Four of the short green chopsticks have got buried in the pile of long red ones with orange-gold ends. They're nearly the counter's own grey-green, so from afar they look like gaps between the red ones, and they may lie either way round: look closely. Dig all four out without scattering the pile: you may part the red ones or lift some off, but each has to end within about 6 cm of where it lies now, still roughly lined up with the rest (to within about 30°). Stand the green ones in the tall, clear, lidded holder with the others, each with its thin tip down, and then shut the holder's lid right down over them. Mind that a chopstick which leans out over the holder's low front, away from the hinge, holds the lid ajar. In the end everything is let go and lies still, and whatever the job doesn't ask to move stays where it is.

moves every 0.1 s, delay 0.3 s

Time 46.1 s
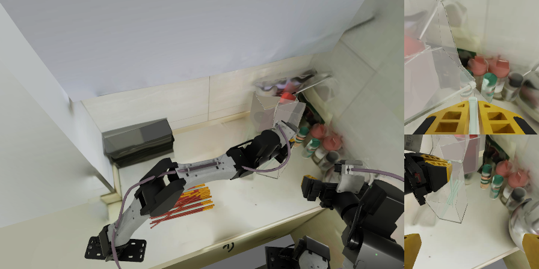C555 R588656316504554584600502494094 L579672361579523557559495420006

L490493495
L491492495
L490494495
L491495495
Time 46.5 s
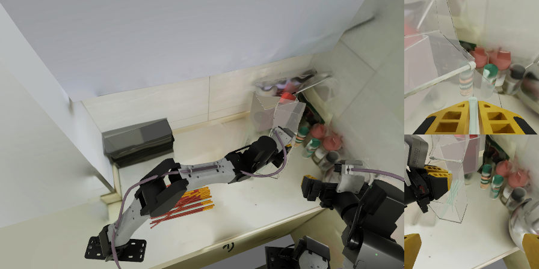C555 R588656316504554584600502494094 L578677360579523557559495420006

L491495495
L491494495
L492493496
L492491496
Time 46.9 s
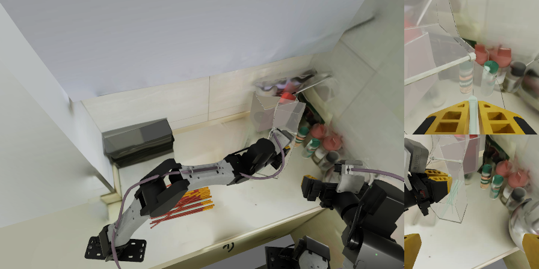C555 R588656316504554584600502494094 L577679360579523557559495420006

L493488497500500499514
L493489497500500499512
L493488497501500499508
L492489497
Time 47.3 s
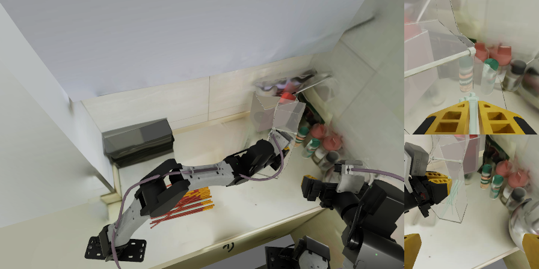C555 R588656316504554584600502494094 L577680360579523557559495420007

L492489497
L492489497
L493488497
L493488497
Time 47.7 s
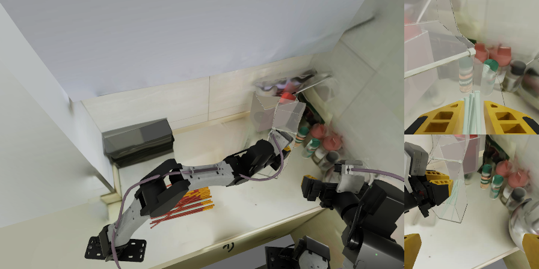C555 R588656316504554584600502494094 L577680360579522557559495420017

L493488497
L492488497
L493488497
L494489498
L495491498
L495491498
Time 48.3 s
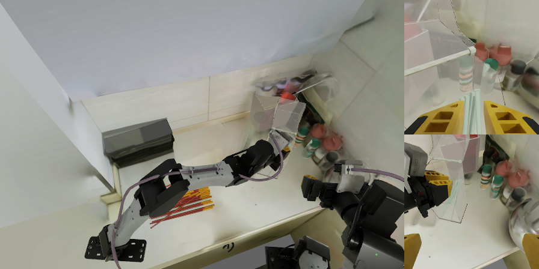C555 R588656316504554584600502494094 L576680359579523557559495420017

L495491498
L495491498
L495492498
L495491498
L496492499
L496494499
L496495499
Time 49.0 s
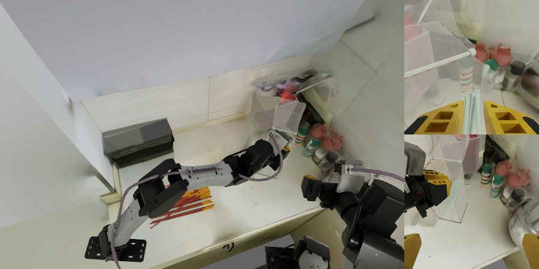C555 R588656316504554584600502494094 L576679359579522557559495420017

L496495499
L496494499
L496494499
L497494499
L498495499
L498498500
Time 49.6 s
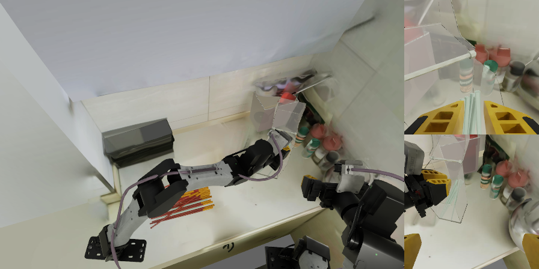C555 R588656316504554584600502494094 L576679359579522557559495420017

hold
hold
hold
hold
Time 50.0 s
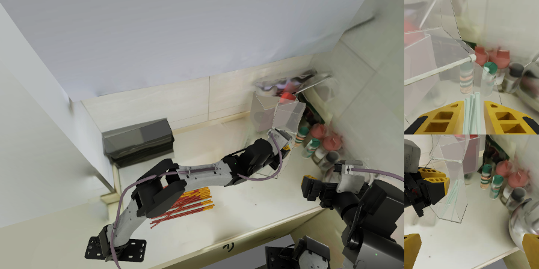C555 R588656316504554584600502494094 L575678359579522557559495420017

hold
hold
hold
hold
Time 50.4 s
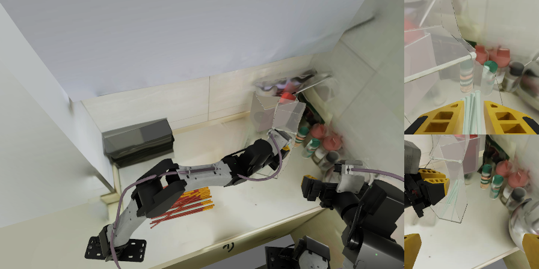C555 R588656316504554584600502494094 L575678359579522557559495420017

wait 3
L492495494
L483490488
L474484484500500501500
L470479481
